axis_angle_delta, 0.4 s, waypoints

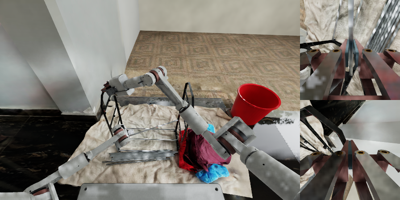R 652 232 560, 45 71 -54, 28 46 84, 0. L 611 155 186, 41 -1 -91, -87 -31 -39, 8. Base. Camera 113 1 1029, 71 0 -71, 0 -100 0

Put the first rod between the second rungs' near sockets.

right position: -0.1 -0.1 -0.5; rotation: -0.80 0.61 -0.03 2.2
left position: -0.4 -0.1 -0.2; rotation: 0.39 -0.02 -0.92 2.5; gripper: 0.0
